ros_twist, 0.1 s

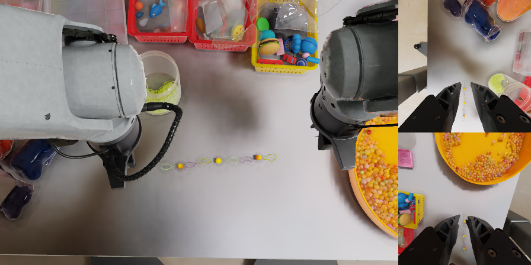R 302 -178 124, 0 0 -100, -100 0 0, 18. L 302 110 121, 0 0 -100, 100 2 0, 18. Camera 102 19 827, 29 -3 -96, -9 -100 0

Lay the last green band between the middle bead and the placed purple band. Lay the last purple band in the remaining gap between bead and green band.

right_twist: {linear: {x: 0.000, y: 0.000, z: 0.000}, angular: {x: 0.00, y: 0.00, z: 0.00}}
right_gripper: {position: 0.018}
left_twist: {linear: {x: 0.000, y: 0.000, z: 0.000}, angular: {x: 0.00, y: 0.00, z: 0.00}}
left_gripper: {position: 0.018}
